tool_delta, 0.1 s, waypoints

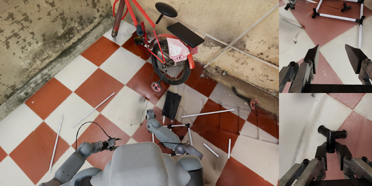R 68 1452 473, -3 82 57, 100 -1 7, 17. L -170 1315 190, 75 62 24, 30 0 -95, 47. Camera 1492, -2 90 43, 100 2 0

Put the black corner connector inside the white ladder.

R480526426501501501483 L500501500500500500501
